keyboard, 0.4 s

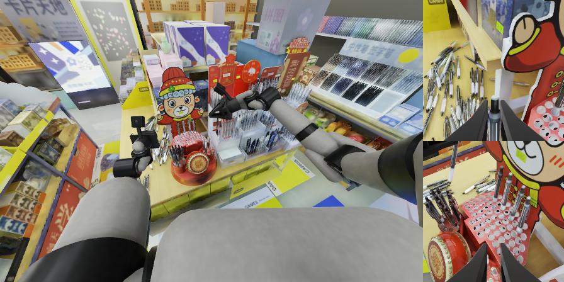R 6 345 515, -84 53 10, 13 1 99, 11. L -264 406 462, -4 24 97, 100 -3 5, 10. Base. Camera 676, 1 71 71, 100 -2 0

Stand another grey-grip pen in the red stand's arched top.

L> d27 r55 w10 i15 e4 j1 x10
